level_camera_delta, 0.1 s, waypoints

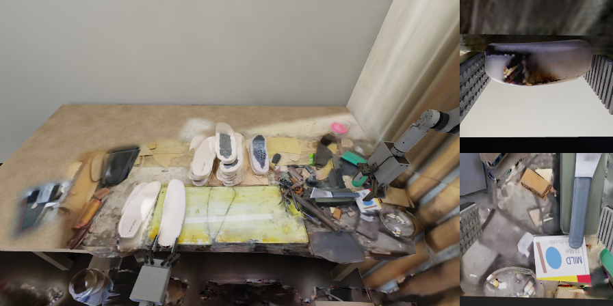R 479 659 469, -12 99 1, 1 -1 100, 80. L -231 800 346, 13 0 99, -99 0 13, 67. Base. Camera 823, 0 71 71, 100 0 0

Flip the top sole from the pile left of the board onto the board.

R500500500500500500501 L500500500500500500504 B500500500
